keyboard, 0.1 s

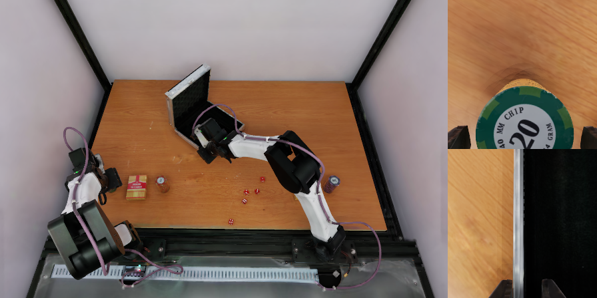R -84 906 548, -42 82 39, 66 -2 75, 14. L -421 876 392, -18 92 36, 88 -1 47, 58. Camera 934, -1 85 52, 100 1 0

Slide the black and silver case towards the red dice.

R> d5 s11 x14 L> d1 r4 s2
